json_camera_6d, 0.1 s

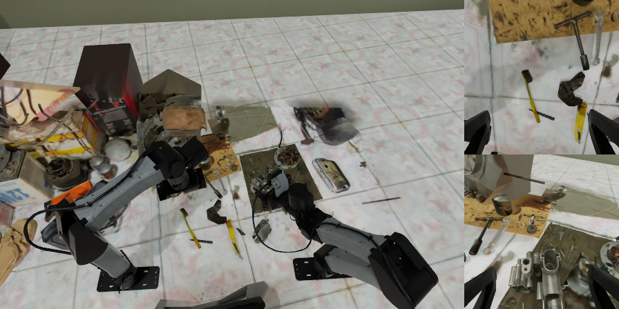R 123 104 914, -53 -44 72, 80 -53 27, 92. L -157 114 820, -3 41 91, 95 -27 15, 98. Camera 929, -2 -57 -82
{"right": {"position": [0.123, 0.104, 0.914], "rotation": [-0.270, -0.724, -0.635, 0.803, -0.534, 0.267], "gripper": 0.092}, "left": {"position": [-0.157, 0.114, 0.820], "rotation": [-0.305, -0.873, 0.381, 0.952, -0.266, 0.153], "gripper": 0.098}}

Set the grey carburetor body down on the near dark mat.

{"right": {"position": [0.134, 0.122, 0.906], "rotation": [-0.328, -0.769, -0.549, 0.790, -0.542, 0.287], "gripper": 0.092}, "left": {"position": [-0.159, 0.113, 0.820], "rotation": [-0.304, -0.877, 0.371, 0.952, -0.264, 0.155], "gripper": 0.098}}
